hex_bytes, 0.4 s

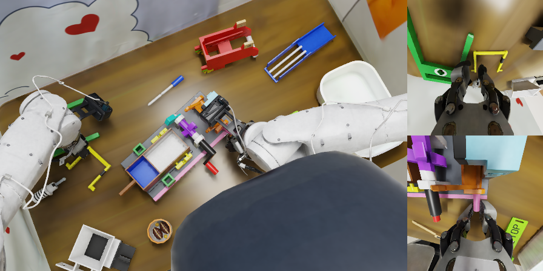R 76 970 217, -28 91 29, 69 -2 72, 14. L -321 979 180, -6 100 -6, 74 1 -67, 16. Camera 1030, 0 98 21, 100 0 0

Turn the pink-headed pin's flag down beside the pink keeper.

80080B801800800800C49800800800800800800DFD
